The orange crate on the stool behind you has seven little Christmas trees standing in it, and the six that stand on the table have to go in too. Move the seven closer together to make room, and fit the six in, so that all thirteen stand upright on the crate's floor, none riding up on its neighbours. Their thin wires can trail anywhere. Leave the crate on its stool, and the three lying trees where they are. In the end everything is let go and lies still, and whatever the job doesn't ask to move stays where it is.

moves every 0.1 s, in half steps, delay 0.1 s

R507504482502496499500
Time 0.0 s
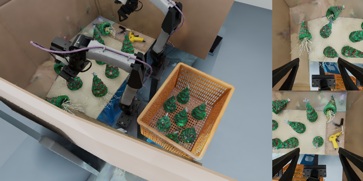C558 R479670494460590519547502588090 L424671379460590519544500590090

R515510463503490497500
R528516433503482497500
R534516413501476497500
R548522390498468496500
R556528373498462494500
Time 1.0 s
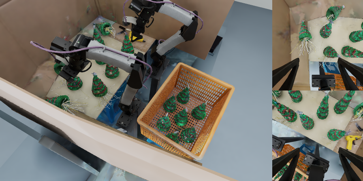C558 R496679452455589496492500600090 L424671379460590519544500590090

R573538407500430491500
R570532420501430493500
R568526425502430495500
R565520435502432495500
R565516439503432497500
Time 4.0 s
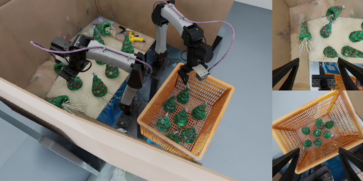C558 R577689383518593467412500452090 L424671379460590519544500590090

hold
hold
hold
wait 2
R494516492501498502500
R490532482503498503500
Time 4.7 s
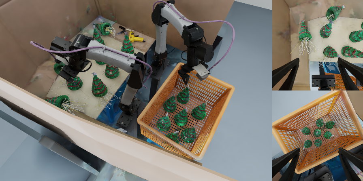C558 R577689383519592467413501451090 L424671379460590519544500590090

R481558471507498506493
R472586466512500508493
R459616461518500512492
R454630454518500512500
R447642449521500513495
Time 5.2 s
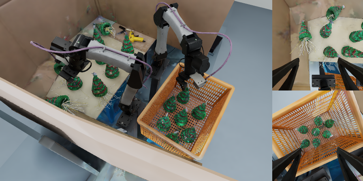C558 R572703376515595474413500451080 L424671379460590519544500590090

R443648448522500515500
R439650450522500515494
R439650455523498514500
R440640463523498514494
R442628471523498514500
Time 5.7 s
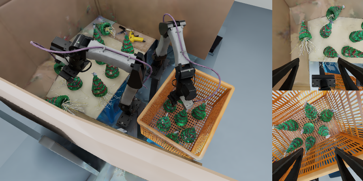C558 R561732367506599491412501453071 L424671379460590519544500590090

R451602473518500512495
R455580472514500512500
R461562480511500510494
R466552491510502509500
R473534503509502507500
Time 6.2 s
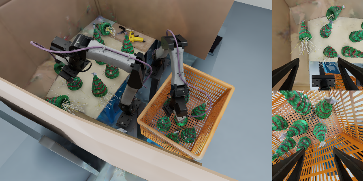C558 R556748360502600499412501452063 L424671379460590519544500590090

R477522508508502508500
R482512510507502506500
R482512510507502506500
R482514514507502506500
R482514514509502505500
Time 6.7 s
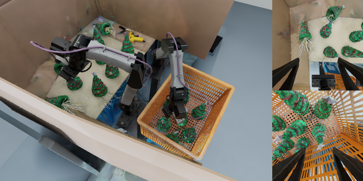C558 R555749359502600499412501452063 L424671379460590519544500590090

R483512516509502505500
R487510514506502504500
R492504512
R498502510
R500502511
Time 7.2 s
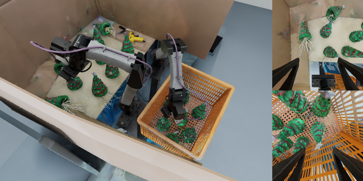C558 R553751360500600501412500453063 L424671379460590519544500590090

R500502511
R500502509
R501500506
hold
hold
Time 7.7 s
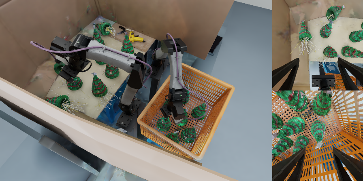C558 R553751361499600502412501453063 L423671379460590519544500590090

hold
R499522494496500500500
R498546486490500498500
R497576484490500498500
R495600483493500499500
R496596486
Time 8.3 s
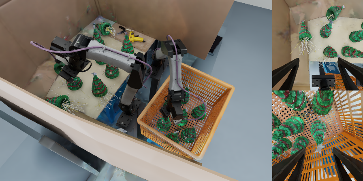C558 R552760363499600503412501453063 L424671379460590519544500590090

R497582488496500500500
R499554487496498500500
R499536487496498500500
R499520487496498500489
R499512487496500500489
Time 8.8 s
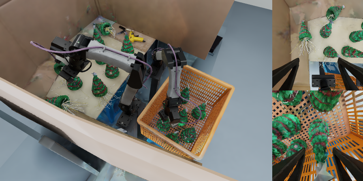C558 R552771364499600504412501453058 L424671379460590519544500590090

R500510489497500499494
R499510492
R499510492
R499510492
R499508492497500499460
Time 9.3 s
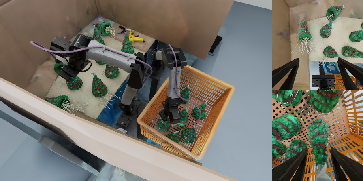C558 R552772364499600504412501453052 L424671379460590519544500590090

R500502489497500499460
R502498490497500499465
R503498492497498499465
R503498492497500499465
R505486491
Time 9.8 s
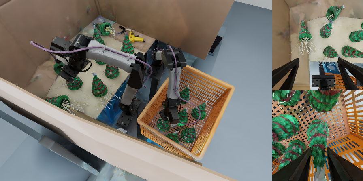C558 R551772363499600504412500453036 L424671379460590519544500590090

R504474489497498497490
R504460494497492497490
R504448500497486497490
R503448518495474498490
R504450535492466497490
R501462554495460498490
R502472560497460497490
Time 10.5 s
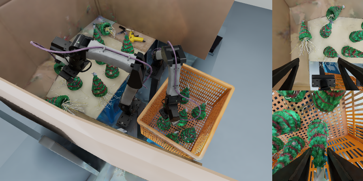C558 R550768368498600503419500441036 L423671379460590519544500590090

R504478549495464498490
R506476539494470496490
R508480525492476497490
R510486518492480497490
R510498518495486498490
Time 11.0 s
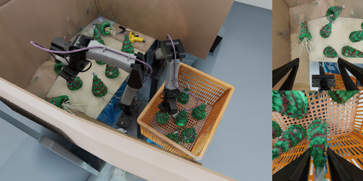C558 R549769377498600504429501429036 L423671379460590519544500590090

R509504520497492499490
R508498514
R507494510
R506492508
R507492510
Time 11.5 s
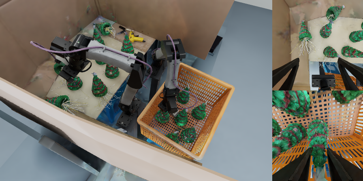C558 R549770379498600502432500427036 L423671379460590519544500590090

R505492511
R506492513
R504492509
R503490503
R503490497
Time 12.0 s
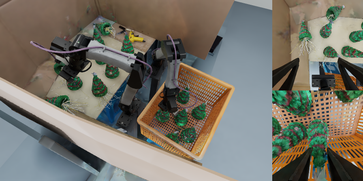C558 R550770380498600503433501426036 L423671379460590519544500590090

R501490497
R501496502
R500500504
R500502504
R500502504
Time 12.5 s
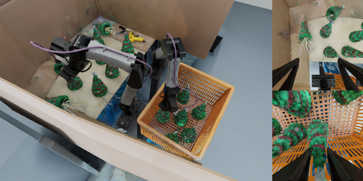C558 R550769379498600501433500426036 L423671379460590519544500590090

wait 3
R501508506504500500490
R499514513507500501490
R498514512507500501527
R500514509504500500527
R500514509504500500524
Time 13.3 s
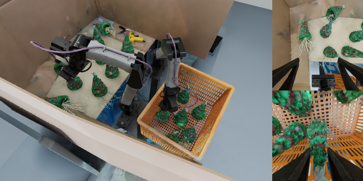C558 R550769380498600502433501426061 L423671379460590519544500590090

R500514509
R499514507
R499514507
R496492517508500503500
R495470519509500505500
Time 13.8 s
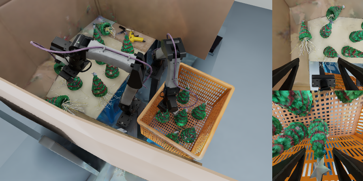C558 R550770381498600504433502426062 L423671379460590519544500590090

R495438519508500503500
R496412511505502502500
R499390498
R499380494
R505382476499504498500
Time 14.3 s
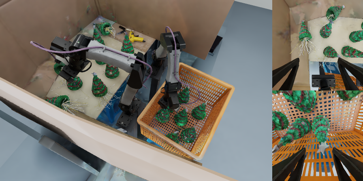C558 R550756382498600507433503426062 L423671379460590519544500590090

R509384466496504495500
R516408445489510490500
R519430433486514487500
R524462414479518481500
R530484393473522479500
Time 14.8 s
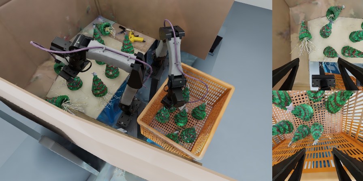C558 R554741372503600500432501427062 L423671379460590519544500590090

R532512368469526474500
R535530345466530471500
R535532339463530470500
R533528340459528472500
R527518360464524476500
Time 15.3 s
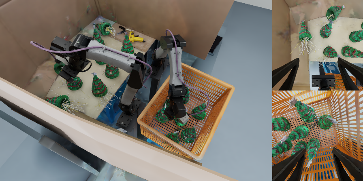C558 R561748349516597484422503438062 L423671379460590519544500590090

R522512375467520479500
R514508400474516485500
R507506421480512489500
R502498445484510494500
R499492457487508495500
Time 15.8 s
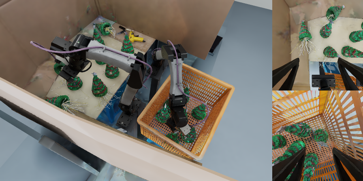C558 R565753336521594474418503443062 L423671379460590519544500590090

R496488465488506497500
R497486468489504496500
R495488469489504496500
R495488469489504496500
R495490474490504498500
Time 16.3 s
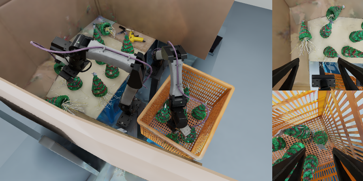C558 R565753334522593471417502444062 L423671379460590519544500590090

R497494482495504498500
R499498492
hold
hold
hold
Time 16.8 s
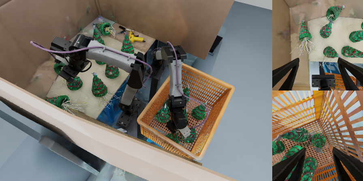C558 R564752332523592468416502445062 L423671379460590519544500590090

hold
R499522494496500500500
R499542487494500501500
R497572488
R497594497
R495590504
R496580511501498502500
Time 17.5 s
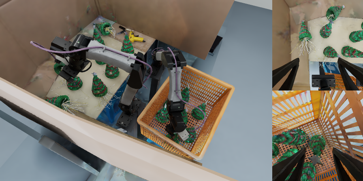C558 R564765330523592467416501446062 L423671379460590519544500590090

R497554512501498502500
R497536512503498501500
R496520511503500501490
R498512512503498501490
R498508510501498502494
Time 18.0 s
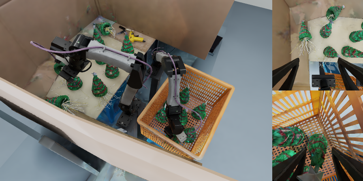C558 R563772330522592468416501446053 L423671379460590519544500590090

R498508512
R498508512
R499508513
R499508513503498501460
R500506509503498501460
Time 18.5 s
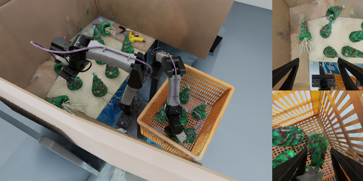C558 R564772331524592468416502446037 L423671379460590519544500590090

R498502505501500502464
R495502504501500502464
R495504504502500504464
R498486496498500501490
R503468486495500498490
R502452495495500498490
R503438501493500499490
R507436525490502498490
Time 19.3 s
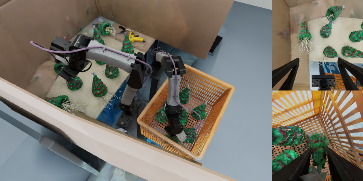C558 R564772333523592468416502445037 L423671379460590519544500590090

R512434538486502497490
R515438546483502496490
R522442541481502495490
R526444526479502496490
R524448516479502496490
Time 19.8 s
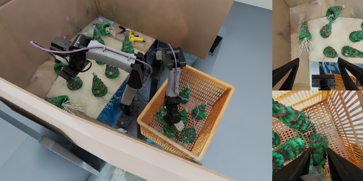C558 R563771352523594473417504445037 L423671379460590519544500590090

R521454498479502496490
R517462488481504495490
R511478491486504497490
R507496501494502501490
R506492499
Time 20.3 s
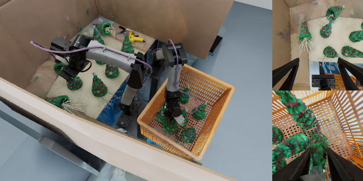C558 R564771357523592469417502445037 L423671379460590519544500590090

R505490496
R505490496
R505490496
R505490496
R505490496
R505490496
R505490496
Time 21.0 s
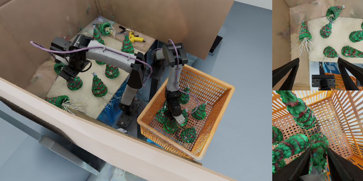C558 R565771357522592469417501445037 L423671379460590519544500590090

R503490497
R503490497
R503490497
R503490497
R503492497
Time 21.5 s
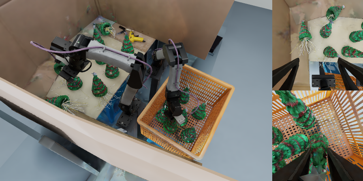C558 R565770357521592469416501446037 L423671379460590519544500590090

R502494495
R502496495
R502498495
R502498495
R502498495
R502498495
R502498495
R502498495
R502498495
R502498495
R502498495
R502498495
R501502497
R500506500500500500490
R500506500502500499526
R499508503502500499526
